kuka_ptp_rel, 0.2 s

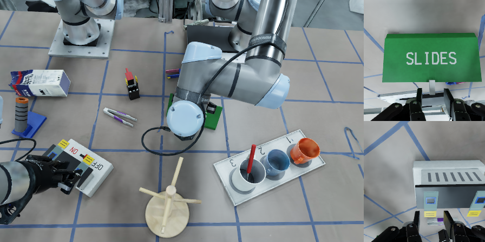R joints 85 -46 54 -72 -78 24, 670 -238 150, -43 25 -87, -51 -86 0, 41. L joints -107 -123 -79 -112 91 0, 423 107 135, -67 21 -71, -29 -96 0, 36. Camera 881 -1 772, -51 8 -86, 2 100 8

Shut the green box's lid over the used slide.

R: GRIP(40.4)
L: PTP_REL {A1 -0.01, A2 0.02, A3 -0.69, A4 0.32, A5 0.04, A6 -0.09}
L: GRIP(35.8)
